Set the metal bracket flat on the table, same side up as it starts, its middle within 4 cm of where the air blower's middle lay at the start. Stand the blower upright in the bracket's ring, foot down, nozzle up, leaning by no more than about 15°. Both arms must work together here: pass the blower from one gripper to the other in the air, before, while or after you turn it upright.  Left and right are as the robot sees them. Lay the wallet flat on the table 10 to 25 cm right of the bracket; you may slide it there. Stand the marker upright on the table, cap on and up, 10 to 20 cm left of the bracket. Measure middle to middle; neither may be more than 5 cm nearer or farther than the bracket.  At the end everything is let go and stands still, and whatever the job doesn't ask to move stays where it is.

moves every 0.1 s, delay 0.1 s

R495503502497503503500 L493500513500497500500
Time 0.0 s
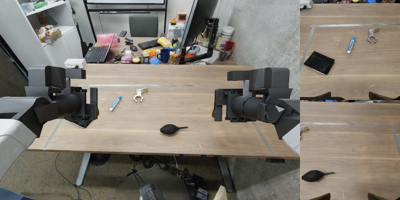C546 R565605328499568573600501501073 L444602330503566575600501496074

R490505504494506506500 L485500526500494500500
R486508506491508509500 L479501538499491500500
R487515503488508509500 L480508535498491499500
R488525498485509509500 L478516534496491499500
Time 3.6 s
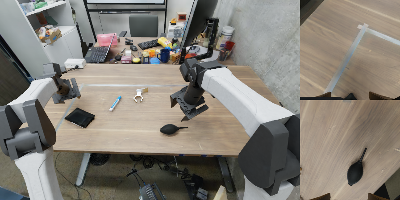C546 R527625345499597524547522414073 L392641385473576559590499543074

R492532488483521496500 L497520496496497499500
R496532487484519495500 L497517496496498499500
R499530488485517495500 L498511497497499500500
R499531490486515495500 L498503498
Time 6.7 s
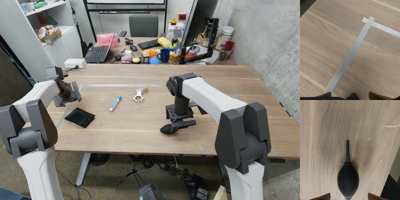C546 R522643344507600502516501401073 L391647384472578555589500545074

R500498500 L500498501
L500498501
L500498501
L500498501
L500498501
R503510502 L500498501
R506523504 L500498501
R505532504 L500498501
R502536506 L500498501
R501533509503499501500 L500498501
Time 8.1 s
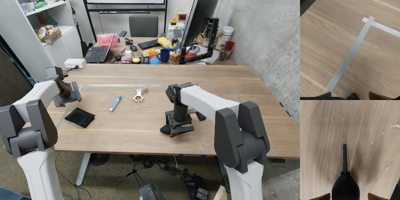C546 R523654343507600502516501401073 L391647384472579555589500545074

R503513505 L500498501
R503513504 L500498501
R503513503
R503512502500500499460
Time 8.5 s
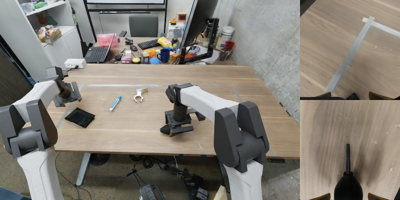C546 R522655344507600503517502401073 L391647384472579555589500545074

R503508501500500499460
R503503501500500500460 L499498501
R502501500500500500475 L500498501
R502501500500500500475 L500498501
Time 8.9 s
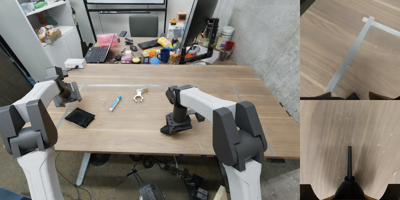C546 R523657344507600503517502402040 L391647384472579555589500545074

R502501500500501500475 L500498501
R501485501501500500490 L501510497499500500500
R501470503502500501490 L503521494498500499500
R501455504503500502490 L504532491496501499500
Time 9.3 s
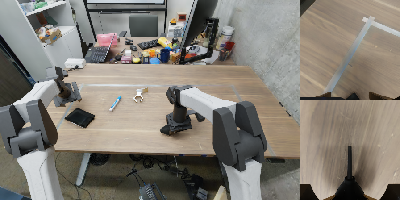C546 R523657344507600503518502402040 L391647384472579555589500545074

R501452504504500502490 L504534491496501499500
R503451508507498506490 L501528499500501501500
R506452509509496510490 L498522508504500502500
R516456514513493514490 L498516510505500502500
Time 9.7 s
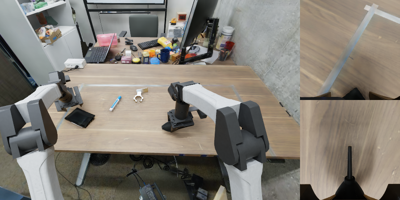C546 R525653346506600504517503402040 L392653380473581552589501545074

R522462518516490517490 L498513508504500502500
R526470521521487517490 L499514505
R525474525525484516490 L501515502
R523472526529482515490 L501515501
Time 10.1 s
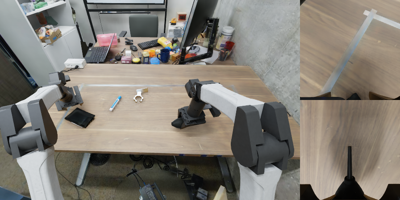C546 R536650349497599511520511403040 L391653383472579555589501545074

R523466528533481513490 L501516500
R524461527536481510490 L501514499
R526459526537481508490 L500511500
R526459523538481504490 L500508500
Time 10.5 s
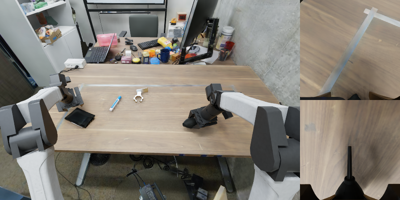C546 R550651352484594530529534410040 L391655383472578555589501545074

R527460520538481502490 L499507500
R527461515537482498490 L500508498
R527459513537482496490 L500507497
R527458510537482493490 L500507497
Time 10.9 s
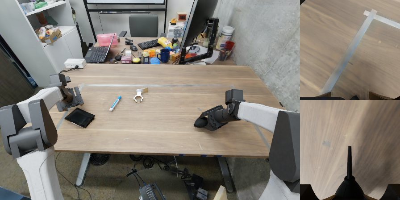C546 R563650352478584550539554426040 L391655383471577557589500545074

R527458509537483491490 L500507498
R527458505537483489490 L500506498
R527458503536484487490 L501506498
R525458500535485485490 L501506498
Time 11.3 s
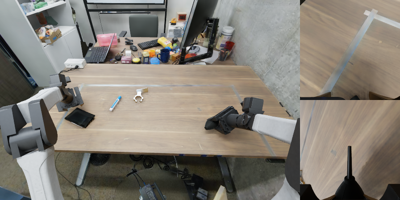C546 R575648350478571567550567446040 L391655383471577556589501545074

R525458499534485483490 L501506498
R523458497533486482490 L500504498
R522459496533486480490 L500502499
R521459493531487478490
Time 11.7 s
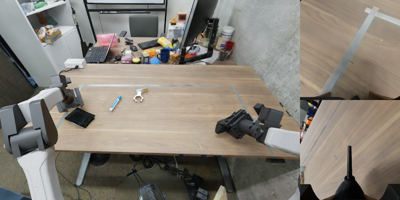C546 R585646345481557580564569466040 L391657383471578555589501545074

R519460492530487477490
R511461498525489482490
R508463498523490483490
R506465498521490483490
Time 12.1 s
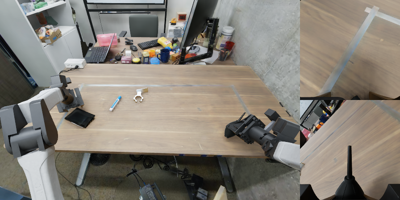C546 R592644340484545588576562482040 L391657383471578555589501545074

R506467494520491483490
R504468498516493487490
R502471500514494488490
R500474501513494490490
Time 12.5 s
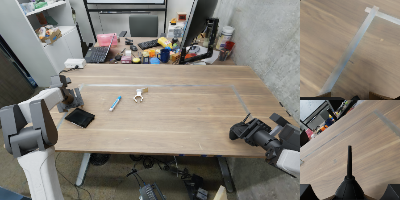C546 R596642337486538592583554491040 L391657383471578555589501545074

R500477498512494490490
R501479497510495491490
R501479498510495491490
R500479499510495491490
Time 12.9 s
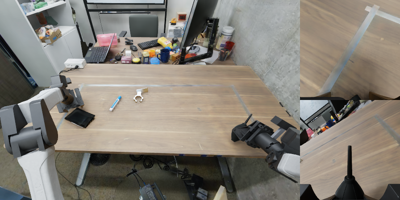C546 R597643335487535593587550494040 L391657382471579555589501545074

R499478500510496492490 L500498501
R498477502509496493490 L500498501
R497476504509496494490
R496475505508496495490
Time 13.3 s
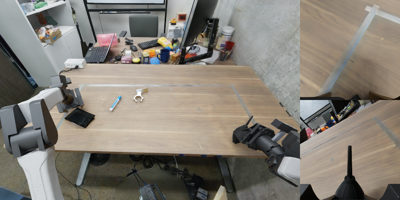C546 R598644334488533593589546495040 L391657382471579555589501545074

R496476505508496496490
R496477504507496496490
R496480504506496497490
R497487503504497498490
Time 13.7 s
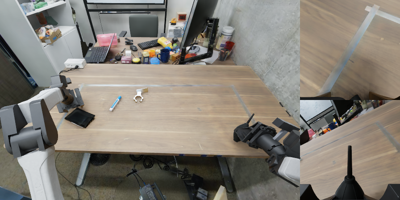C546 R598641334488531594590544498040 L391657382471579555589501545074

R497495502
R498499501
hold
hold
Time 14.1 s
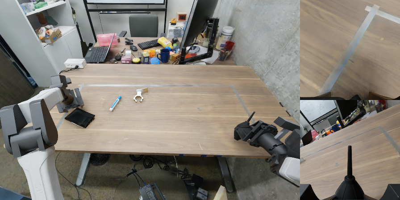C546 R598638335486527595590543501040 L391657382471579555589501545074

L507489497503500500500
L514481493505499501500
L520484483505493500500
L527485475504488500500
L530487473505482499500
L531488473506478499500
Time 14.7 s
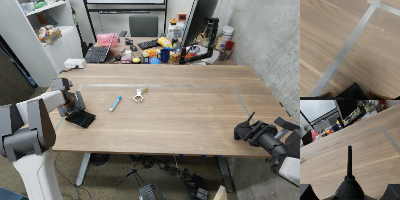C546 R598638335486527595590543501040 L396657376468579552587502550074

L521490482506482498500
L522490482506483498500
L525493479505483498500
L523494479504486498500
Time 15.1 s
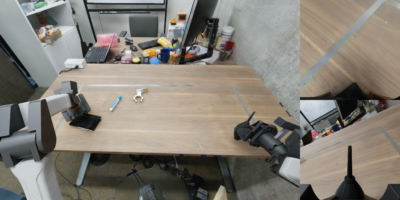C546 R598638335486527595590543501040 L402657369460578548578502563074

L529497478502488498500
L532498475501489497500
L530500475500491497500
L534500476500492496500
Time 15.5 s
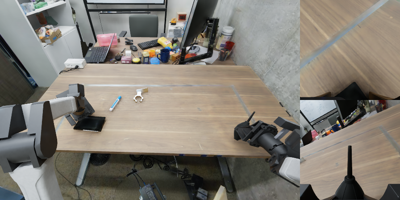C546 R598638335486527595590543501040 L408657365455577544571502570074

L533501479501493496500
L533501478501493496500
L527501481500495496500
L522505482499496496500
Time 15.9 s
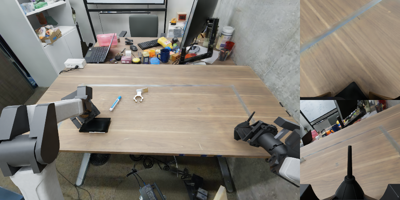C546 R598638335486527595590543501040 L416657361451576543567501575074

L519507482499496496500
L519509480498497496500
L519512480497498495500
L520513481497499495500
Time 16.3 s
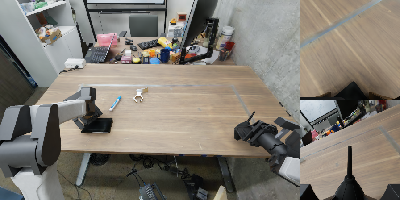C546 R598638335486527595591542501040 L418657360449575542564501577074

L520514480497499494500
L522515479496500494500
L523516477495500494500
L522516478495500493500
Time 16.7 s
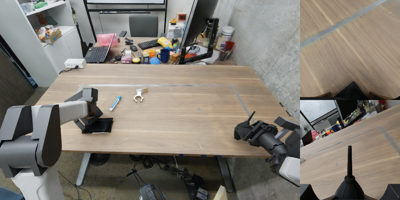C546 R598638335486527595591542501040 L419657359447573542562501578074

L522516478494501493500
L521516478494502492500
L520517479494502492500
L500500500500500500500
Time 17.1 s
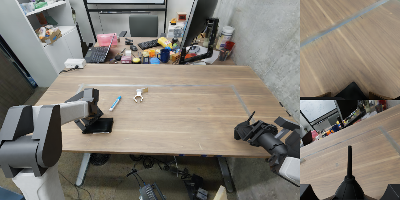C546 R598638335486527595591542501040 L419657359445573542561501579074

hold
hold
L502501500
L502501500
L502501500
L502501500
L502501500
L502501500
L502501500
L502501500
L502501500
L502501500
L502501500
L502501500
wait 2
L497477507501502499500
L493454515502504498500
L490441515502508499500
L488438509501511501500
L487449494496516503500
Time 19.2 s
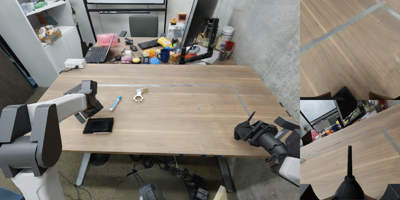C546 R598638335486527595590543501040 L420648365451574546566497575074

L489455486492520505500
L492460486491524506500
L493462487491526506500
L493465487492527506500
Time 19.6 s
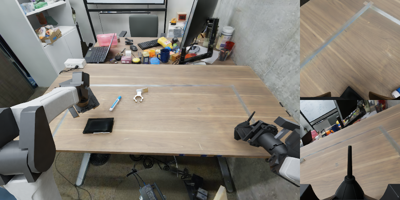C546 R598638335486527595590543501040 L419640363458577548579504562074

L492466486493528506500
L491468486493528507500
L492469487494528507500
L492471488494528507500
